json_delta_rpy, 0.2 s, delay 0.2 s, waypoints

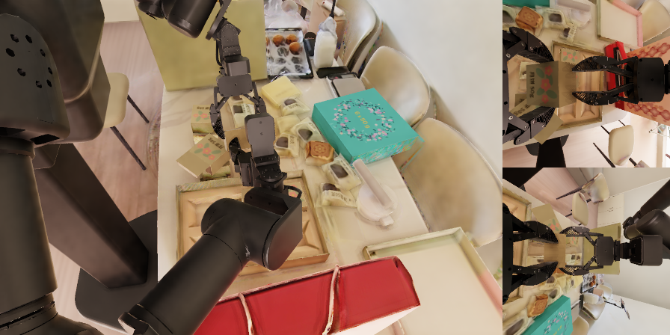R 307 -24 276, -6 90 -42, 100 6 1, 41. L 300 29 244, 4 -51 -86, -100 -7 -1, 86. Camera 243 -513 838, 9 59 -80, 99 -15 0

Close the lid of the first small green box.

{"right": {"position": {"x": 0.3, "y": 2.0, "z": -2.0}, "rotation": {"roll": 0.5, "pitch": 0.0, "yaw": 0.3}, "grip": 0.38}, "left": {"position": {"x": -0.2, "y": -0.7, "z": 0.5}, "rotation": {"roll": 0.2, "pitch": -0.1, "yaw": -0.2}, "grip": 0.76}}
